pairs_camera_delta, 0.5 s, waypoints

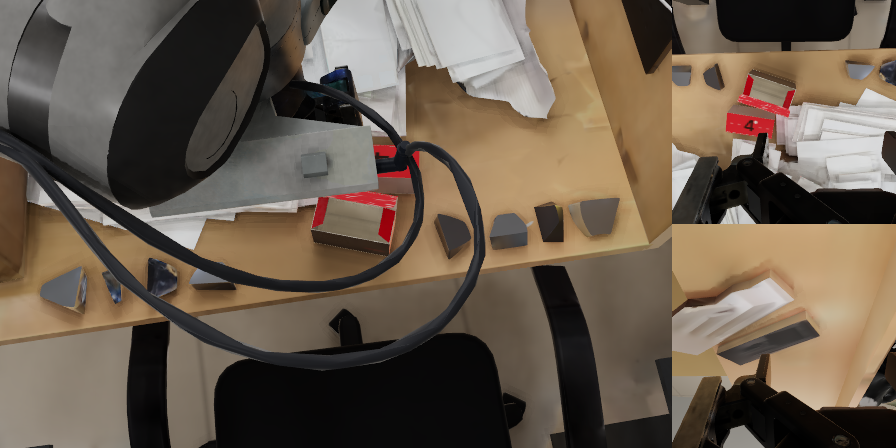R 466 -253 543, -2 -21 98, -99 16 1, 87. L -52 -54 601, 6 32 95, -99 14 1, 86. Camera 861, -5 -31 -95

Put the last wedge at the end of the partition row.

R: grip=+1 | L: position x=-8 y=+5 z=+5 rotation rx=+0.6 ry=-0.7 rz=-0.5 grip=-1
